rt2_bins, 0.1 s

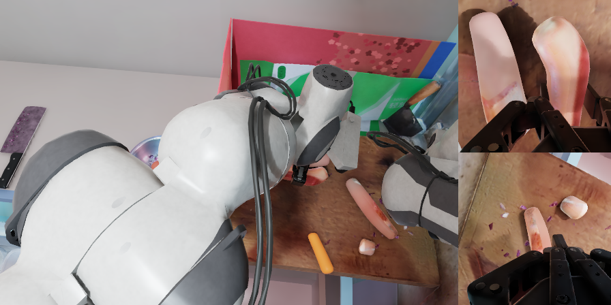R 442 -312 171, 0 0 -100, -46 89 0, 0. L 551 -102 93, -2 1 -100, -99 10 2, 41. Camera 112 0 882, 51 8 -85, 16 -99 0

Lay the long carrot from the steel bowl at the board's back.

0 128 128 128 128 128 128 255 128 127 125 128 128 129 251
